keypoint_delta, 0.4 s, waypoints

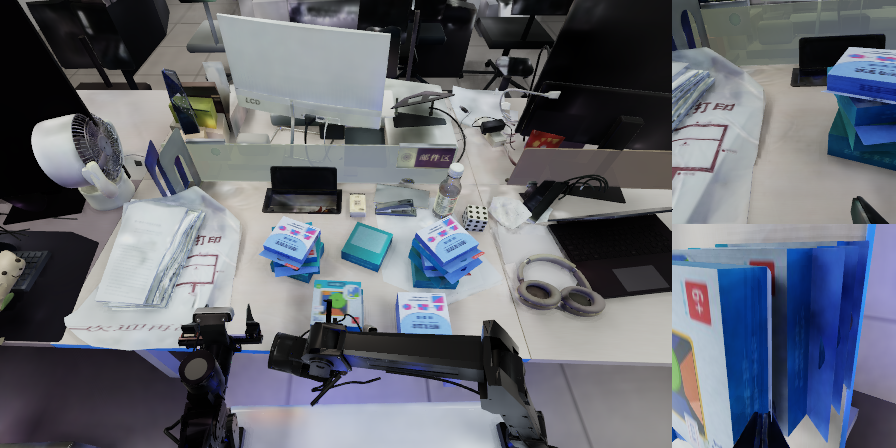R -27 735 292, 4 80 60, -6 60 -80, 2. L -255 716 340, -6 15 99, 100 7 5, 88. Camera 858, -1 77 63, 100 2 0

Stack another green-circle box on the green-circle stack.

R502507499507505493508499500 L500500500
